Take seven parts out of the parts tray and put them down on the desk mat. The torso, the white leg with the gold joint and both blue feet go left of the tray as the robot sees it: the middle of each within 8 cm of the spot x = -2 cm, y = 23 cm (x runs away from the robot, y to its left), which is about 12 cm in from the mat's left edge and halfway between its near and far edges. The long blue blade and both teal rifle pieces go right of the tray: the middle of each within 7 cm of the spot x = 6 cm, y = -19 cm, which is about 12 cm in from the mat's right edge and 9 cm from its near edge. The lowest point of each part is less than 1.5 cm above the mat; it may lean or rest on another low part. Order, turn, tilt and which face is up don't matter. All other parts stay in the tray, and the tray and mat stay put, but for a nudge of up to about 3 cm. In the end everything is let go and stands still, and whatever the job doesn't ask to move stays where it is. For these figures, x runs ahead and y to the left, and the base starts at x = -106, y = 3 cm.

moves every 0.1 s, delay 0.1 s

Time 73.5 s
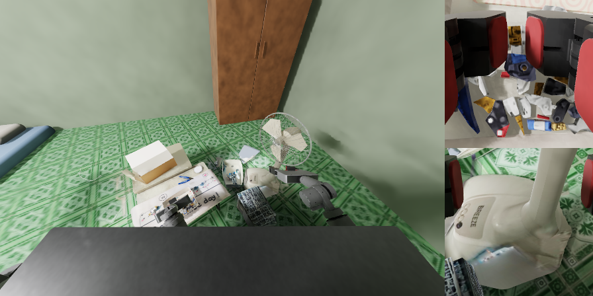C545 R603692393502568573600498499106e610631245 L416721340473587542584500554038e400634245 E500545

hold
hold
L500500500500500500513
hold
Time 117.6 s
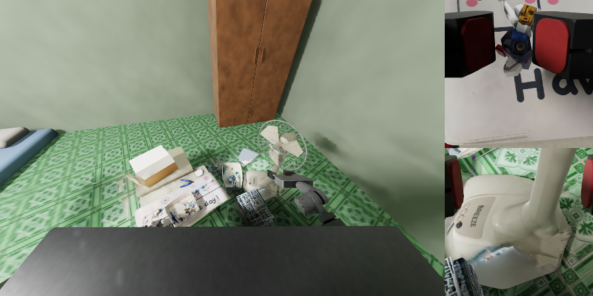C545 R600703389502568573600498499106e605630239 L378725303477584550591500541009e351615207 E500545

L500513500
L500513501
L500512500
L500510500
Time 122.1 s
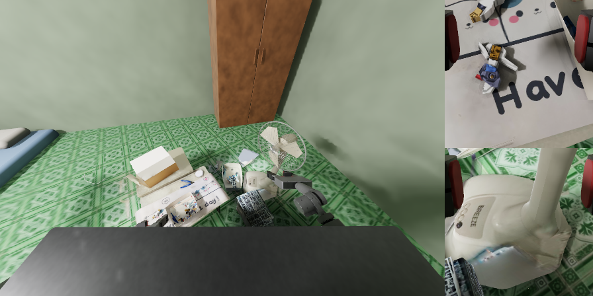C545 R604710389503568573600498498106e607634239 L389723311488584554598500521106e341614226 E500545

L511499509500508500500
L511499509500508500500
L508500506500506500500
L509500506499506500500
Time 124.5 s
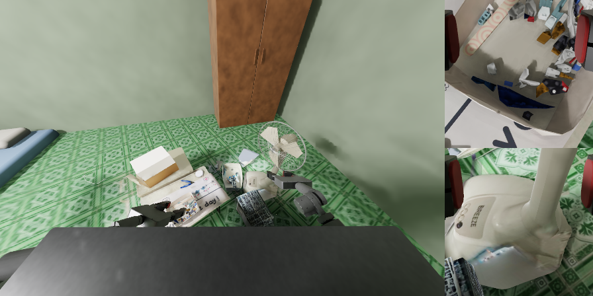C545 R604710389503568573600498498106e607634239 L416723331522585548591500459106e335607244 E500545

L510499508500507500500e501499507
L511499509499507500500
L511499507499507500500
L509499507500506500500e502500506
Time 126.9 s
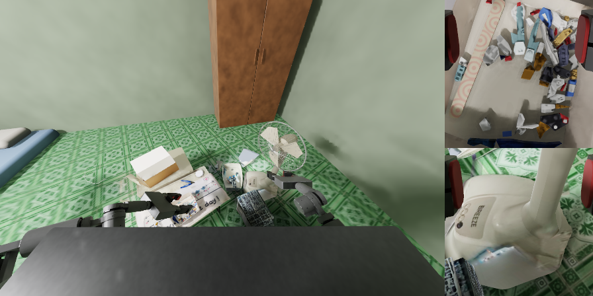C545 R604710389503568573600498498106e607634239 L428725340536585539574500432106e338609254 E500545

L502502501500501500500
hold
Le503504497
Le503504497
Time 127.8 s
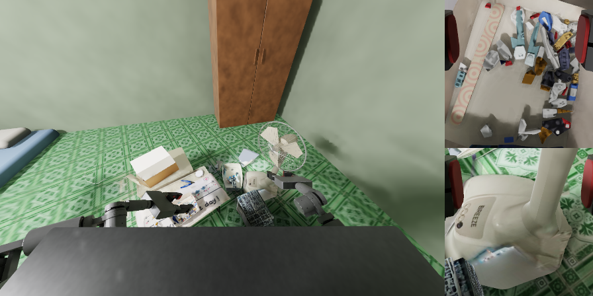C545 R603710389503568573600498498106e607634239 L429726341537585537572499431077e339609255 E500545

L505504504497503498460
L506504503497502498460e505502507
L509508503496503497493e508503510
L506505501497502498483
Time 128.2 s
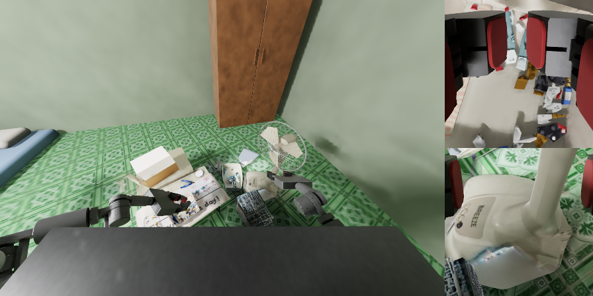C545 R604710389503568573600498498106e607634239 L432729342541586531568493427015e340608262 E500545

L506504502498502498500
L509508503496504497500
L506504503497502498505e508506505
L505505503498502498500e511510500
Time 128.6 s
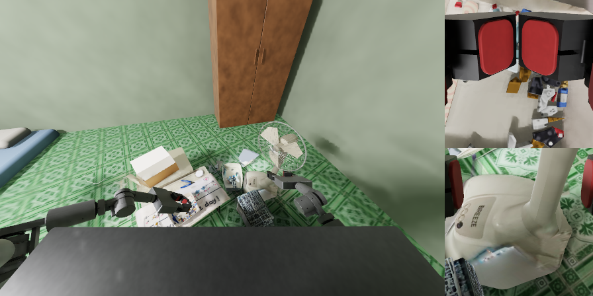C545 R604710389503568573600498498106e607634239 L434732343545586525565488425002e343607268 E500545

L508509502496504497500
L506504502497502498500
L506503505498502498500e511507505
L509508504496503497500e518510510
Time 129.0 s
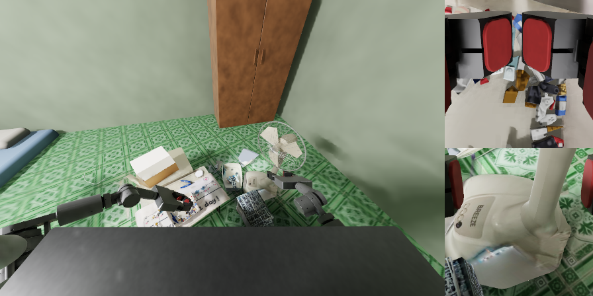C545 R604710389503568573600498498106e607634239 L437734343549585519561483423003e347609271 E500545

L506504502497502497500
L503506500
L502510500
L500511500
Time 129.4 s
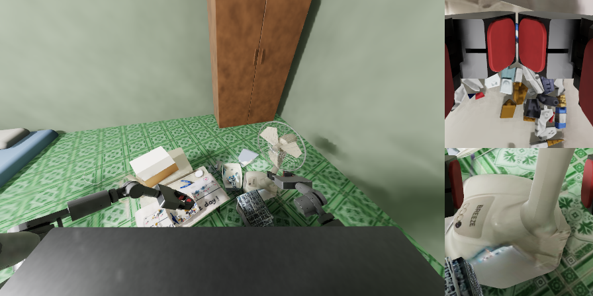C545 R604710389503568573600498498106e607634239 L439737344552584515559478422002e352611273 E500545

L500509501e508508497
L500508501e507508496
L501507499
L500505499
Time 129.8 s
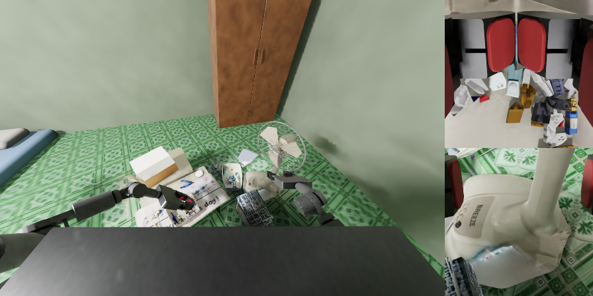C545 R604710389503568573600498498106e607634239 L439741345552584516559478422002e354614273 E500545

L500504500
L497502498
L494500495
L492500493
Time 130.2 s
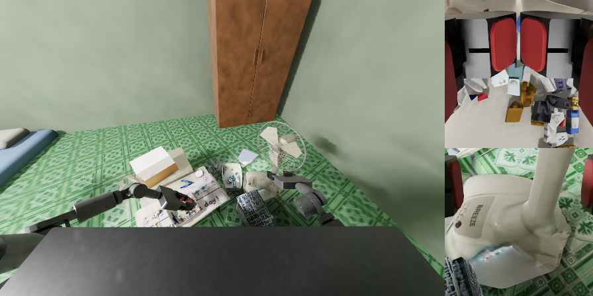C545 R604710389503568573600498498106e607634239 L440742344553584516559478422002e355614272 E500545

L492500493
L491500493
L491500494
L491500494
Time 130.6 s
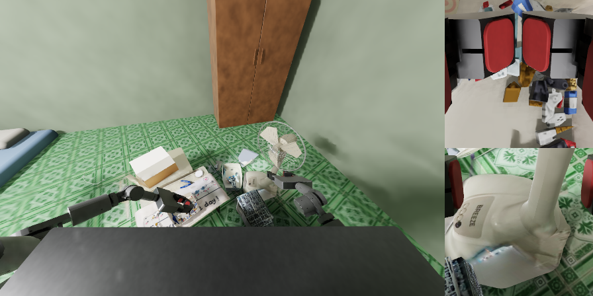C545 R604710389503568573600498498106e607634239 L436742341552584516559478422003e352614270 E500545

L491500494
L491500494
L491500494
L491501494
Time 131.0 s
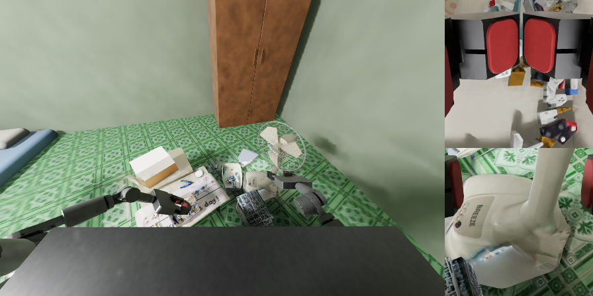C545 R604710389503568573600498498106e607634239 L432742338552584516559478422002e349613268 E500545

L492500495
L491500494
L491500493
L496498497
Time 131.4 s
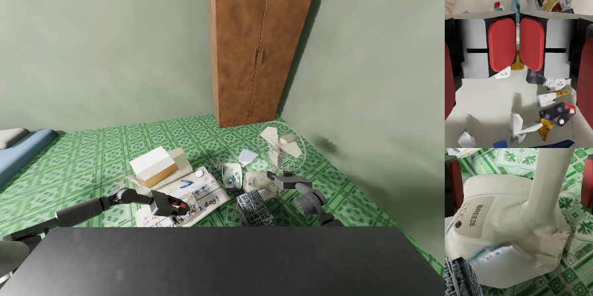C545 R604710389503568573600498498106e607634239 L429742336552584516559478422003e347612266 E500545

L500495500
L501490501
L500487501
L500487501
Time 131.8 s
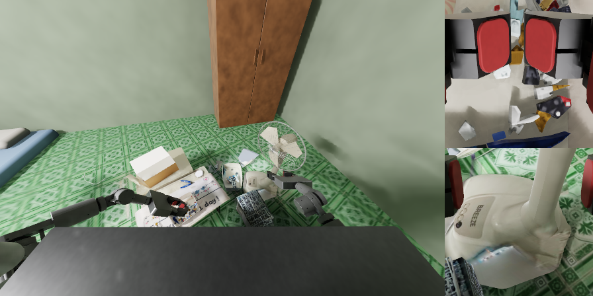C545 R604710389503568573600498498106e607634239 L429739336553584516559478422003e345610265 E500545

L499488499
L498487499
L498486500
L498486499
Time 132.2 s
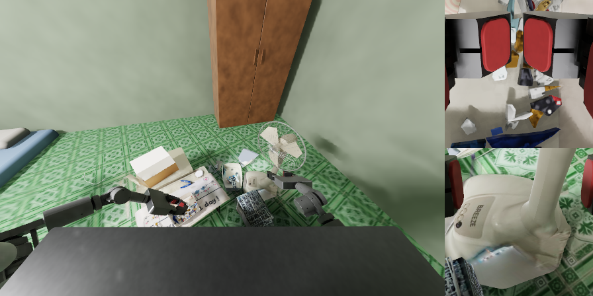C545 R604710389503568573600498498106e607634239 L428733336553584516559478422003e342608264 E500545

L498492499
L497494501508498499540
L495492502515496496540
L494492501516495495540
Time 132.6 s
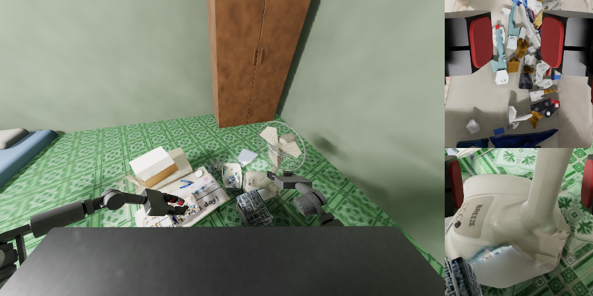C545 R604710389503568573600498498106e607634239 L428729336554581523560483422040e338606258 E500545

L493492500516495495540
L495491501517494494539
L495491502516493494526
L497495499508496497507
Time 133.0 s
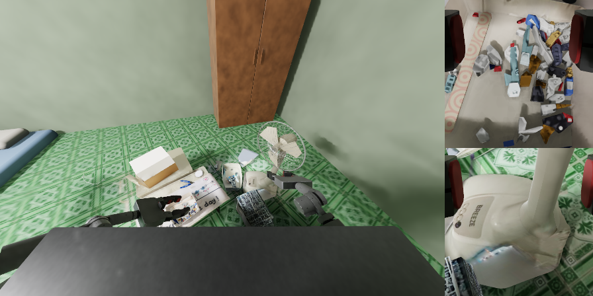C545 R604710389503568573600498498106e607634239 L425726337557568547566496425103e333605242 E500545

Le498497501
Le498497506
Le498497506
Le498497506
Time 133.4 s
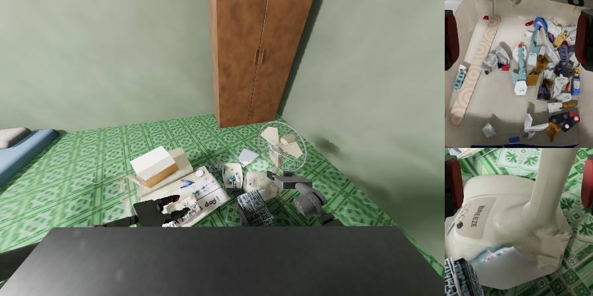C545 R604710389503568573600498498106e607634239 L424725337556565551568499426106e333605239 E500545

Le498497506
Le498497506
L501500501e498497506
L503499503501499499500e501501502
L505498506503498498500e505506496
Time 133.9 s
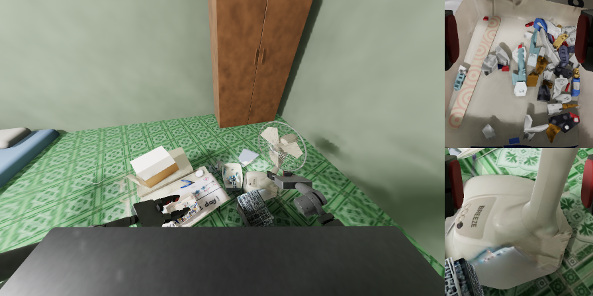C545 R604710389503568573600498498106e607634239 L424725337556565551568499426106e334606239 E500545

L506498507503496497500e510512487
L506497507503495497500e515517477
L506497506503494497500e518518474
L502499504503493498500e520517472
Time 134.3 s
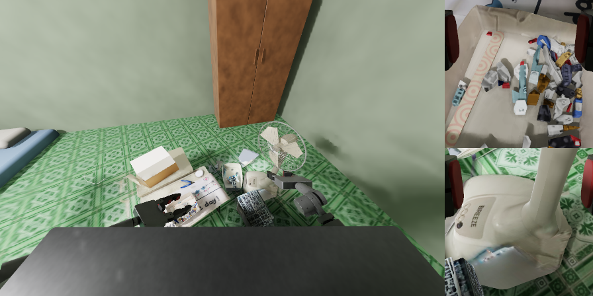C545 R604710389503568573600498498106e607634239 L427724341556560557572499431106e338611233 E500545

L499501501503493498500e522516470
L494502499502492498500e522513471
L493503495501493499500e523511470
L491505493500493499500e523509471
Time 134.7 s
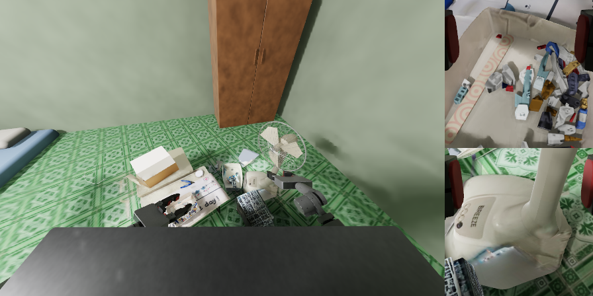C545 R604710389503568573600498498106e607634239 L425724341550557565579499439106e347617221 E500545

L492506492500494500500e521507475
L492506491500495500500e518504479
L493505492500496500500e513502484
L496503494e508501490
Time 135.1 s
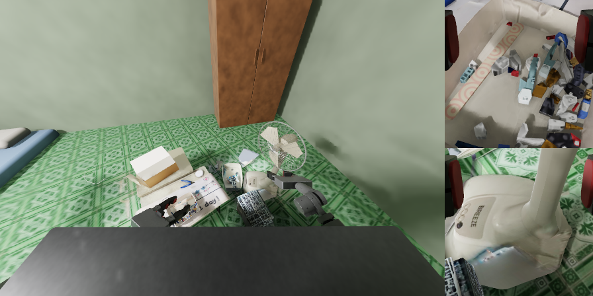C545 R604710389503568573600498498106e607634239 L422727338545556569585499447106e355620211 E500545

L499501498e503500496
hold
hold
hold
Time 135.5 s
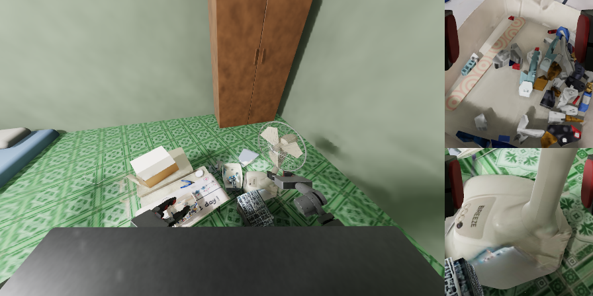C545 R604710389503568573600498498106e607634239 L421727337544556570585499447106e357620209 E500545

hold
L500503500500500500460
L500506500500500500460
L500506500500500500460
L500506500500500500460
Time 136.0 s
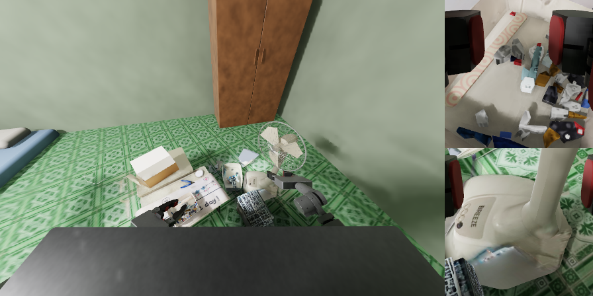C545 R604710389503568573600498498106e607634239 L420729337544557570585499447051e357620209 E500545

L500506500500500500482
L500506500500500500491
L500507500
L500507500
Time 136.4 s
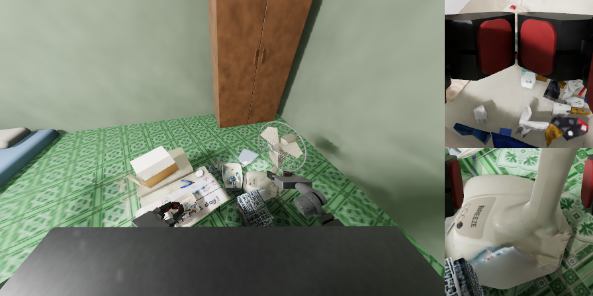C545 R604710389503568573600498498106e607634239 L420732337544557570585499447002e358621211 E500545

L500506501
L501506500
L500509500
L500511500
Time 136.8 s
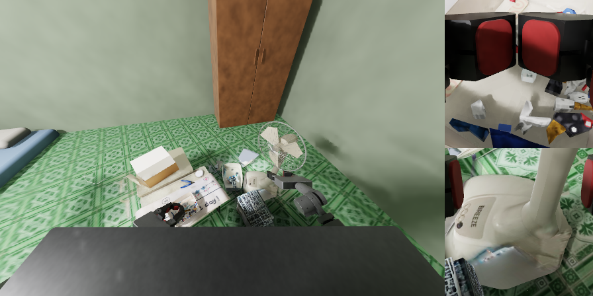C545 R604710389503568573600498498106e607634239 L421735337544557570585499447002e358623213 E500545

L500510501
L501509501
L500508500
L500507500
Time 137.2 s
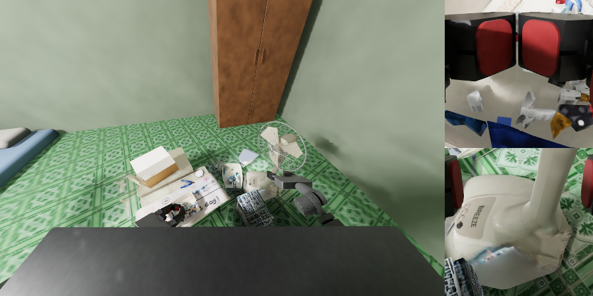C545 R604710389503568573600498498106e607634239 L421740337544557570585499447002e360624215 E500545

L500505501
L500503501
L497501501
L494500502
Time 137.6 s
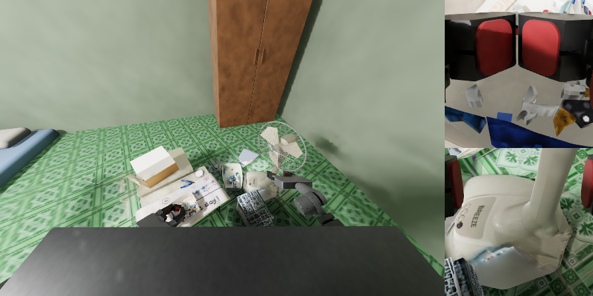C545 R604710389503568573600498498106e607634239 L420742337544557570585499447002e360625217 E500545

L493500503
L493500503
L493500502
L492500502
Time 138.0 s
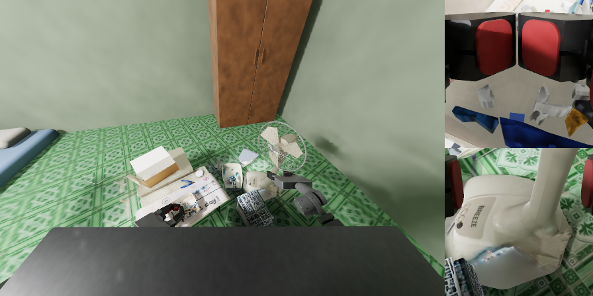C545 R604710389503568573600498498106e607634239 L418742338544556570585499447002e359625219 E500545

L493500502
L493499503
L497497501
L500495500
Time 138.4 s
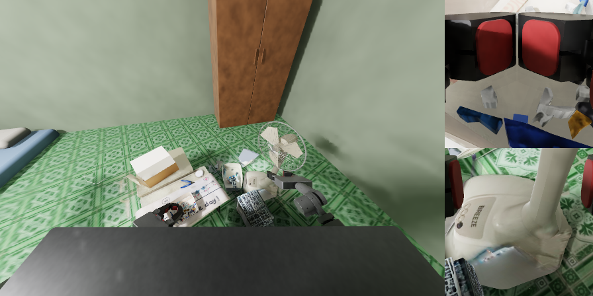C545 R604710389503568573600498498106e607634239 L415741339544556570585499447002e357624220 E500545

L502490500
L501488499
L500488499
L499487499
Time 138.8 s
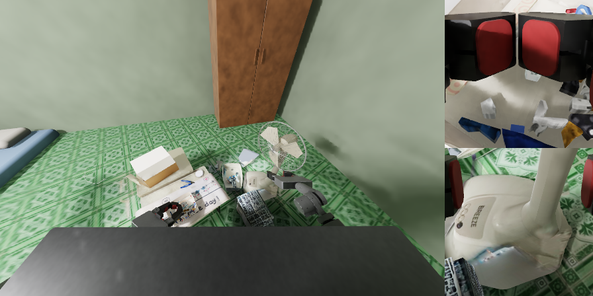C545 R604710389503568573600498498106e607634239 L416737340544556570585499448002e355622217 E500545

L499487500
L498487500
L498487500
L499492499
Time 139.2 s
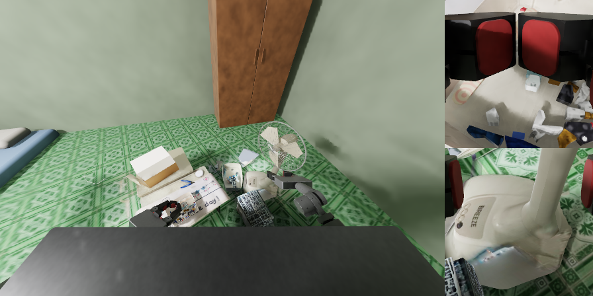C545 R604710389503568573600498498106e607634239 L415731340544556570585499448002e353620215 E500545

L505495501499502500500
L510495502499504500500
L511492504500504501500
L507495503
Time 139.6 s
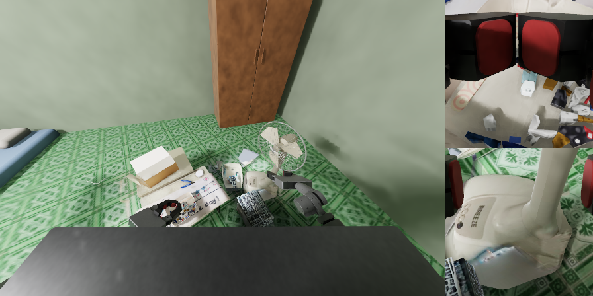C545 R604710389503568573600498498106e607634239 L417729340546557568583499445002e351618216 E500545

L504498501500502500500
L504498500
L503499500
L503498501499501500500
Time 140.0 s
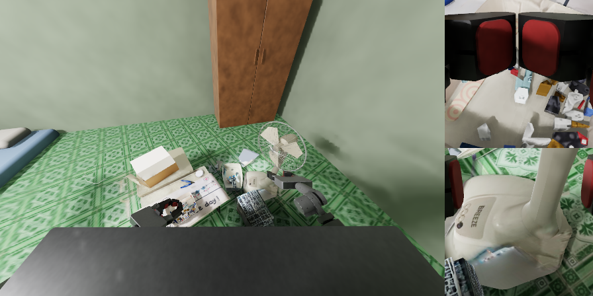C545 R604710389503568573600498498106e607634239 L419728340548557567582499443002e349618217 E500545

L503498501
L503498501500502500500
L503498501
L502498501
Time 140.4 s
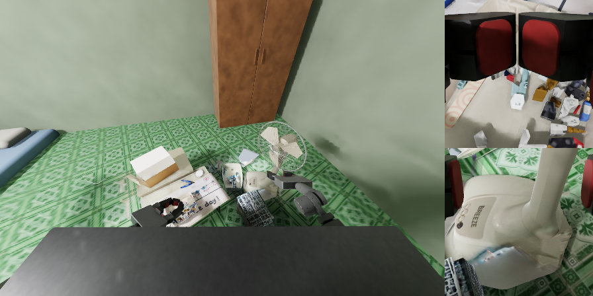C545 R604710389503568573600498498106e607634239 L421727341549558566581499441002e348618219 E500545

L503498501500501501500
L503498501
L503498500500501500500
L503498501
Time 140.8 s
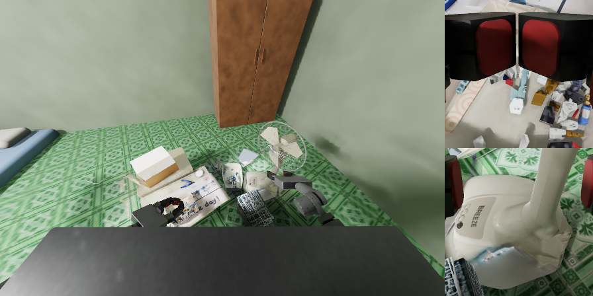C545 R604710389503568573600498498106e607634239 L422726341549558565580499440002e348617219 E500545

L502499501
hold
Le497498503
Le496498504
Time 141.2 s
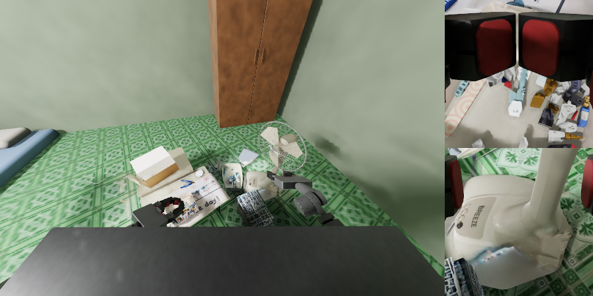C545 R604710389503568573600498498106e607634239 L423725341550557565580499440002e347617220 E500545

hold
hold
hold
hold
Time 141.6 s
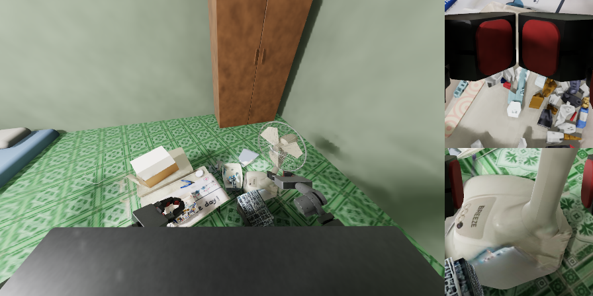C545 R604710389503568573600498498106e607634239 L423725342550557565580499440002e345616223 E500545

L500502498497508501500e474483535
L501505496494515501500e456466570
L498506497493516502500
L498504499493516503500
L500503500494516502500
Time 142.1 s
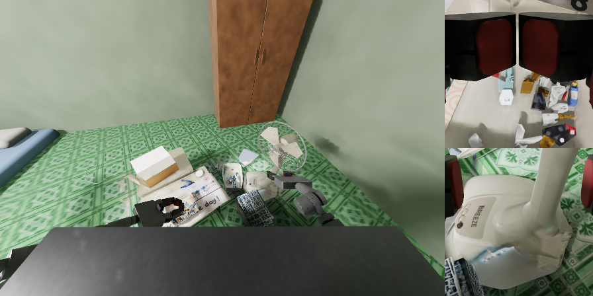C545 R604710389503568573600498498106e607634239 L424729338560564548566493426002e334605246 E500545

L500503499494516502500
L501501501494516503500
L502506495494517504500
L504506494494517503500
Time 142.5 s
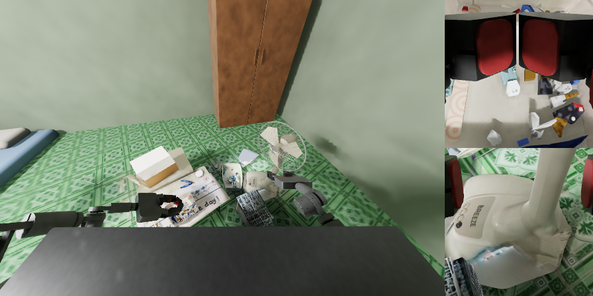C545 R604710389503568573600498498106e607634239 L423731339566570528549488414002e336598269 E500545

L504505495493517503500
L504504495493516503500
L503506494493516504500
L506505495493516504500
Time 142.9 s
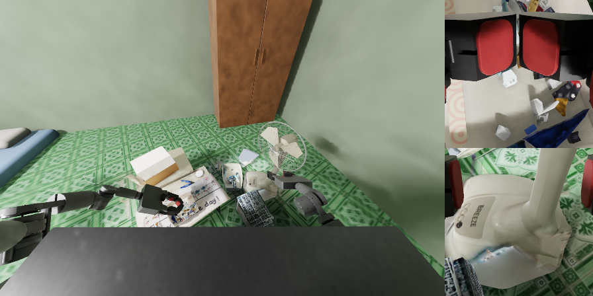C545 R604710389503568573600498498106e607635239 L423734337566575504528481406002e350601283 E500545

L506503495494515503500
L501507497496508502500
L505511500498503500500e524513512
R500503500 L501513500e509514504
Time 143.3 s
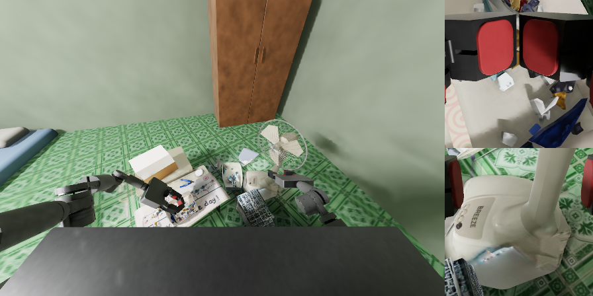C545 R601702388503568573600498498106e605630238 L423728335563577489513475404002e368596298 E500545

Re501505501 L500511499e504508500
L500509500
L501508500
Re500506501 L500508500e498507499
